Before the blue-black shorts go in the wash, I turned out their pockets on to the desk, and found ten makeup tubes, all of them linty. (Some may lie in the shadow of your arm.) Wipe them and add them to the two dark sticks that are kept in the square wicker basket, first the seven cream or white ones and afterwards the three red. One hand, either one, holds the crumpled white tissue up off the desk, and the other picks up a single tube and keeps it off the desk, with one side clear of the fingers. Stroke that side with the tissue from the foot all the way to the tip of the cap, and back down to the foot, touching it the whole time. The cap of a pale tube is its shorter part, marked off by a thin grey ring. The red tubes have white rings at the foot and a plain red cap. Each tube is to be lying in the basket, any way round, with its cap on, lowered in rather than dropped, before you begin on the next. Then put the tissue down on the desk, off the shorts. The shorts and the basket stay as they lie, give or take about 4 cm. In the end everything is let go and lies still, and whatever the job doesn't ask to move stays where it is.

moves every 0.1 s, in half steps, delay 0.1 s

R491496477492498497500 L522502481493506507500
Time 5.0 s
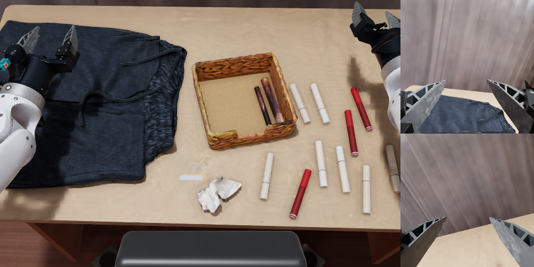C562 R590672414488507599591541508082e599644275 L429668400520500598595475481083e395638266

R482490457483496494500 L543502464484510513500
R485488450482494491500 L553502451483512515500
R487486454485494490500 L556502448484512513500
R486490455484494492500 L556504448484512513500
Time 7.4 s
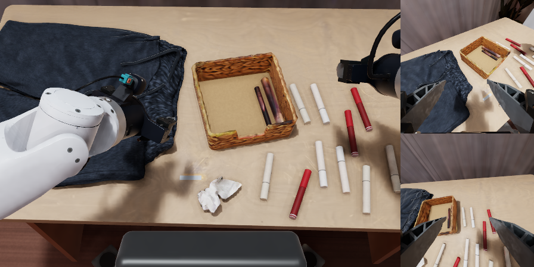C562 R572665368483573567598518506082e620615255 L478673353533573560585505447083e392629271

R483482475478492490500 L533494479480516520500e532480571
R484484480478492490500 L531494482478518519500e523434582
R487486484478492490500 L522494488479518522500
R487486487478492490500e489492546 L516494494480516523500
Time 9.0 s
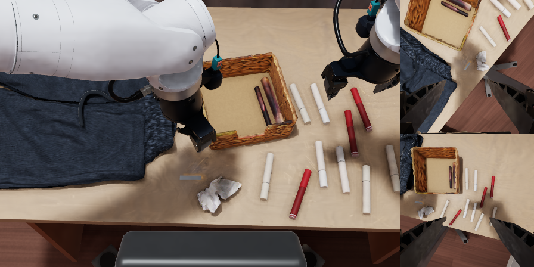C562 R566662353496599510598502519082e608579280 L492673340502600500556499417083e431572307

R502494504 L497500505
hold
hold
hold
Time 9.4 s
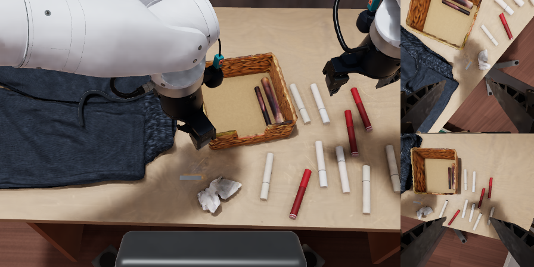C562 R566661353497599510598501520082e606575281 L492673341500600500556500417083e434569307

hold
R499514494498502499460 L515510488500498500500
R497532491498504499460 L532522473500496500500
R494544484496504499460 L541534462500496500500e564476501
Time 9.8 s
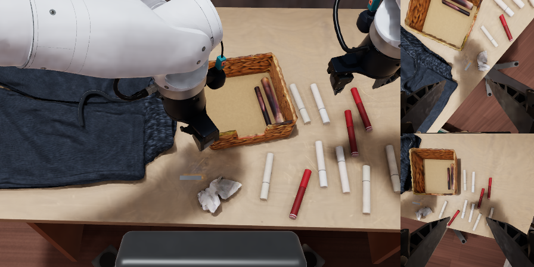C562 R567662353498599511598500518058e606575281 L494674339500600500557500418083e437569307

R495546482496504499480 L542540461500494500500e574478500
R495544482496506499492e491494511 L534540467501496503500
R495546482496506499500e487492513 L529542471501496503500
R497542486497504498500 L525544473499494502500
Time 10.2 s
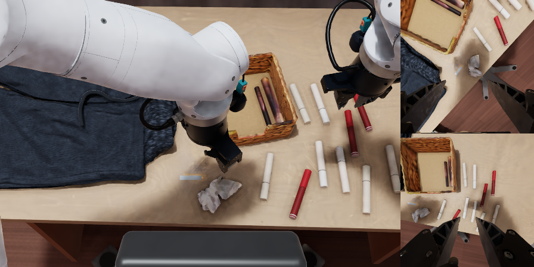C562 R566671350498600508599501514028e605577283 L502682333501600501561500421083e448567308

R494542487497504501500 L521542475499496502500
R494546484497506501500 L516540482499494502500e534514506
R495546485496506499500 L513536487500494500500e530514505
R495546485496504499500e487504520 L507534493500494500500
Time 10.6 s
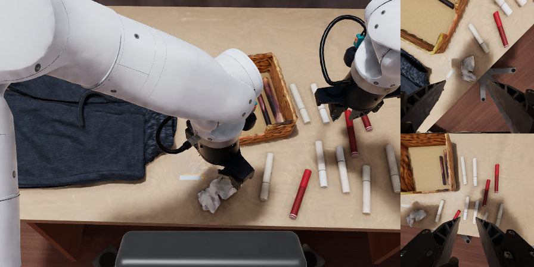C562 R565679349499600507599500510028e604578286 L507690329500600501565500424083e455570310

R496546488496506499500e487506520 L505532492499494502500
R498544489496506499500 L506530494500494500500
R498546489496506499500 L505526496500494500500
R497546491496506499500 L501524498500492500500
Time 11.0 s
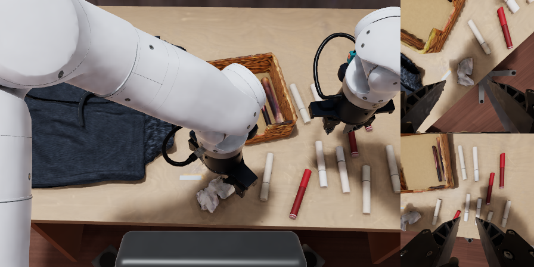C562 R564688347500600505600500506028e602580289 L508696328500600501568501427083e458574311

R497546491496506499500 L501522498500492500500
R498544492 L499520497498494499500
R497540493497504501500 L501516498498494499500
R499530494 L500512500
